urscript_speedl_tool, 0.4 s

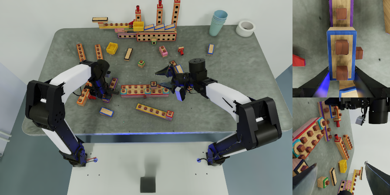R 51 657 455, -90 35 27, -30 -93 21, 65. L -226 779 420, -1 100 -2, 97 0 -24, 31. Camera 823, -1 88 48, 100 1 0

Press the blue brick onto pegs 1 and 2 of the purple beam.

speedl(in_tool([0.000, 0.000, 0.000, 0.00, 0.00, 0.00]), a=5) # right
rq_move(65) # right
speedl(in_tool([-0.005, 0.001, 0.017, 0.00, -0.06, 0.01]), a=5) # left
rq_move(255) # left
